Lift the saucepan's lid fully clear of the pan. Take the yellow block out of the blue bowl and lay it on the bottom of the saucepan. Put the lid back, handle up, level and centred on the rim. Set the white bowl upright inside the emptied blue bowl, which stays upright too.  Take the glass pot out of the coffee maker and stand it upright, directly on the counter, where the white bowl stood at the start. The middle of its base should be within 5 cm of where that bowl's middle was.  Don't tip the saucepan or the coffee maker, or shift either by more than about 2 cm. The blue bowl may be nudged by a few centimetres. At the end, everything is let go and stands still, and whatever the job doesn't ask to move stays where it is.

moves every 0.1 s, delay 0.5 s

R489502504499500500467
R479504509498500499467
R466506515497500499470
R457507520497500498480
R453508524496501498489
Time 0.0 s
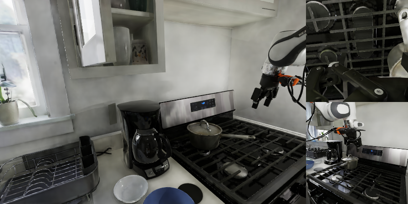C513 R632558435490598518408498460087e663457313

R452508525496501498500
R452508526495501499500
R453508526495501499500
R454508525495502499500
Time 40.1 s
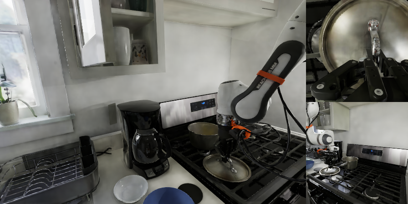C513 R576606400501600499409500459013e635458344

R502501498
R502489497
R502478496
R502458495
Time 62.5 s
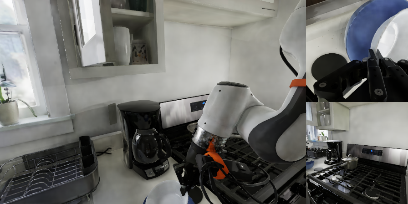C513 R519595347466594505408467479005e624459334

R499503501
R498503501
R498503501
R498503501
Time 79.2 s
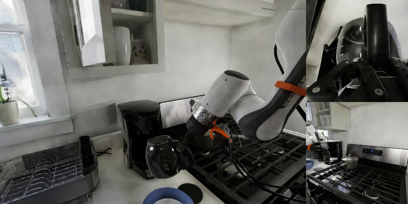C513 R520583385454584529447501415029e626459331

R483485490498492500490
R483490492498490499490
R485493494498488498490
R485494496499486498490
R485496494499485499490
R483497494499482499490
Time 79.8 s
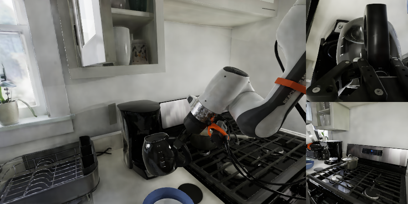C513 R515578383452583528450500413029e626459331

R485499493499484499490
R479501493499480498490
R472503493499477498490
R466506492499474498490
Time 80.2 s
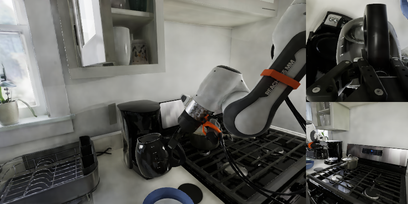C513 R511578382450583523459500409029e625459332

R462507492499472499490
R461512492499472500490
R461516492499473500490
R469524493499479500490
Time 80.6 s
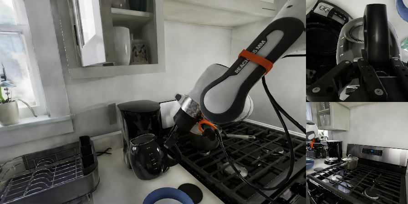C513 R505576380447584513477500403029e622461335

R477530494498485500490
R486535494498491500490
R493537494498495500490
R496531494498497500490
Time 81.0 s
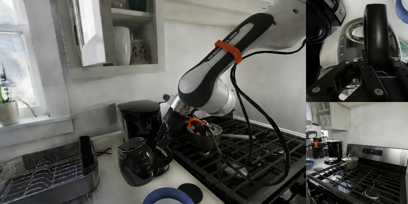C513 R495578378446584499505501400029e616464338

R497525495
R497519497
R498515497
R498514498
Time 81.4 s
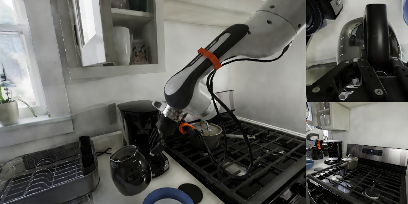C513 R490586378447584492516501401029e609468342

R499514498
R499511498
R501514497
R502516497
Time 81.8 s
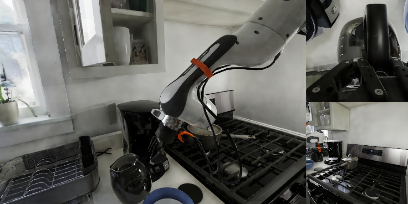C513 R489592377447584491518501402029e605471343

R502517496
R503519496
R503521496
R504522496
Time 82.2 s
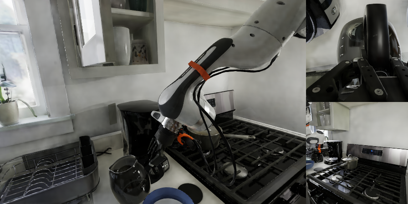C513 R489594377446584491518501402029e604472344

R504520496499500498531
R504518495499500498531
R504515495499500499531
R504513495499500499524
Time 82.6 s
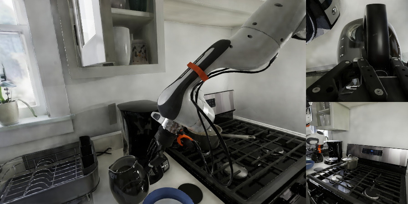C513 R488595378445583491517501402029e603473345

R504512495499500499515
R505512495499500499506
R505511496
R504508498
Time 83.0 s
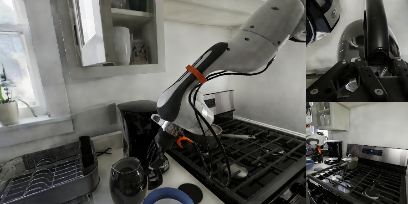C513 R488597378446584491517501401045e602474346

R503505499
R502501499
hold
R501498499
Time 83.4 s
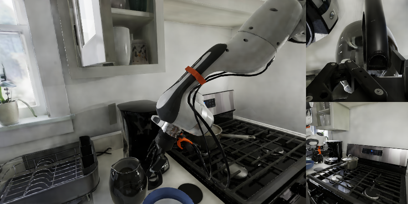C513 R488599377446584491517500401060e602474346

R501498499
R501498500
R501498500
R501498500
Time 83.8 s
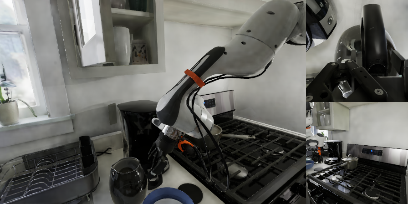C513 R489601377446584491517500401059e601475347

R501498500
R501498500
R501498500
R501498500
R501498500
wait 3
R502501499
R502501499
hold
hold
